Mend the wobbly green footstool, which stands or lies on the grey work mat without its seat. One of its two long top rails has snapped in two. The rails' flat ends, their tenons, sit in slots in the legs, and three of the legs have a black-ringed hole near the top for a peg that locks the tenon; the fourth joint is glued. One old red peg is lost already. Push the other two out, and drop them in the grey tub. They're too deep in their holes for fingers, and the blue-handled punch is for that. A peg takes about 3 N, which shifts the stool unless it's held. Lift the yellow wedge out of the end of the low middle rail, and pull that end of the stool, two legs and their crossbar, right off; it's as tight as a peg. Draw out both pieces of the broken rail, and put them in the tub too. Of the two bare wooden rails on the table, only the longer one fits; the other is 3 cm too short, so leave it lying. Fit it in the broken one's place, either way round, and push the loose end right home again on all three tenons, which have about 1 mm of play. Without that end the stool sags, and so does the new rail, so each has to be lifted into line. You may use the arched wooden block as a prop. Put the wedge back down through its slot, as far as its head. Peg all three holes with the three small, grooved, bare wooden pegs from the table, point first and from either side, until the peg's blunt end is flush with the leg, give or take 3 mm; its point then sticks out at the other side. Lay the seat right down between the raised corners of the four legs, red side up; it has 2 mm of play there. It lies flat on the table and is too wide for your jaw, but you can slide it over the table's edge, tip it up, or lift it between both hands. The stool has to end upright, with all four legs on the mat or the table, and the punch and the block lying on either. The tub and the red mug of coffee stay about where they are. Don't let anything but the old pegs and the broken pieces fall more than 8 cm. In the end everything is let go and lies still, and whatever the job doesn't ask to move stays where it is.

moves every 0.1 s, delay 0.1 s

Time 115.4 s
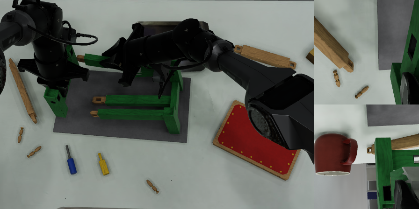C566 R471708370420559514482499402014 L447717354498599483599499483014

R499492502
R499495502
R499497501
hold
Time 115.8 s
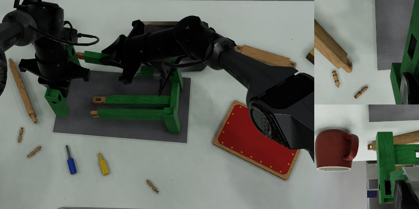C566 R471706371420558515482500402014 L447717354498599483598499483014

hold
hold
R505493503
R510485505
R523488511500501500500
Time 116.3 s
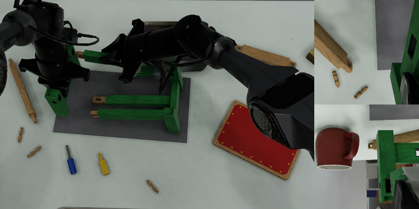C566 R471704371420558515482501402014 L447717354498599483598499483014

R534495516499502499500
R538504517498503499500
R540508517498503499500
R540509516
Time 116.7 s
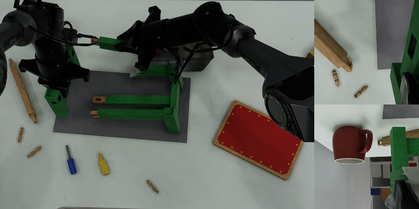C566 R481701377420558517480501402014 L447717353498598483598499483014

R537508515
R537509515499501500500
R538511515
R536513515499502499500
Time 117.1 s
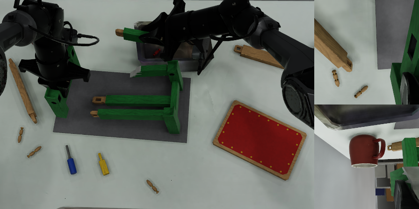C566 R494702383420558519478501403014 L447717353498598483598499483014

R536519515
R534522514499502499500
R531523512
R522519507
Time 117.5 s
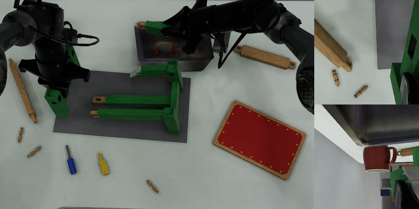C566 R506705389421558521475501403014 L447717353498598483598499483014

R514521504
R509522502
R506524500
R506523500498500500500
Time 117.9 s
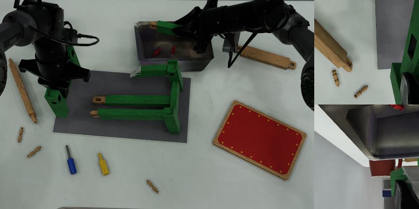C566 R511709391421558522475501403014 L447717353498598483598499483014

R506520500
R505517500
R503513499
R502513498
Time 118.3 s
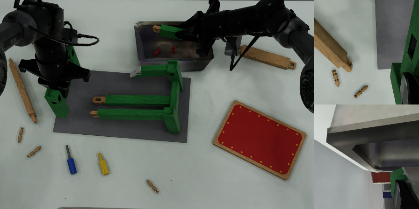C566 R513714392421558521474501403014 L447717353498598483598499483014

R500514497
R500514497
R500513497
R500512498
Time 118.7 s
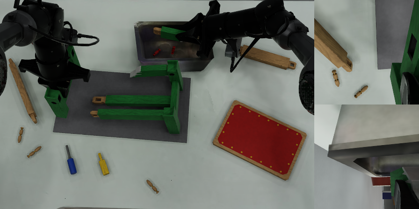C566 R513716392421558521475501403014 L447717353498598483598499483014

R500510498499501500518
R500508498499501500518
R500508498499501500511
R500507498
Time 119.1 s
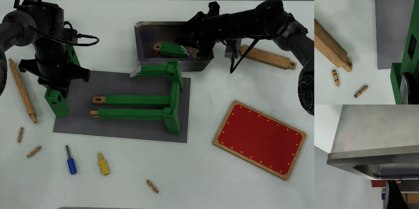C566 R513717392421558521475502403030 L447717353498598483598499483014

R500507498
R500507498
R500505499
R500504499
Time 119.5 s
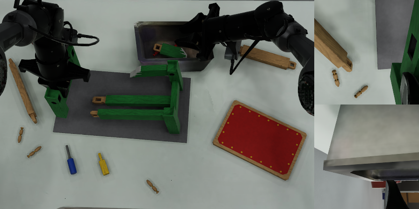C566 R513718392421558521474501403030 L447717353498598483598499483014

R500503499
R500502499
hold
hold
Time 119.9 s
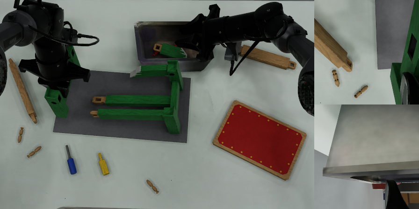C566 R513718392422558521474500403030 L447717353498598483598499483014

hold
R498489499
R497479498
R494464489499498498500
R492451482500497495500
R488454473500496493500
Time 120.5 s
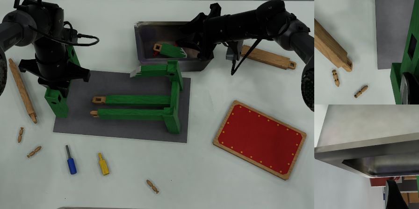C566 R513713389422560520474499403030 L447717353498598483598499483014

R486463467500495492500
R488475469500496493500
R488483466499496493505
R488486464500497493505
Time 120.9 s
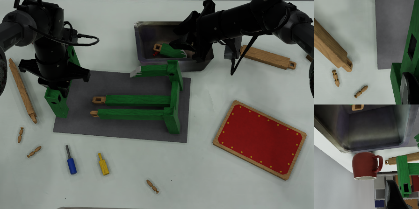C566 R509702379426565516479500402031 L447717353498598483598499483014

R488487463500497493500
R486490462500497493500
R486494461500496493500
R487496462500496493500
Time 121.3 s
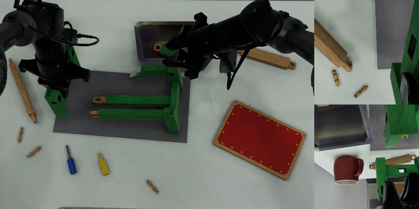C566 R505700367430571512482499402035 L447717353498598483598499483014

R487501462500496492500
R487505463500497492500
R488507465500497493500
R492505476501498495500
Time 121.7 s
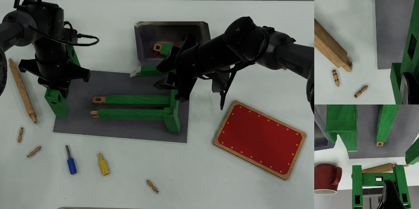C566 R500701354436576508487499401035 L447717353498598483598499483014

R494506483501498496500
R495507487501498497500
R495507489501498497500
R495507489501498497500
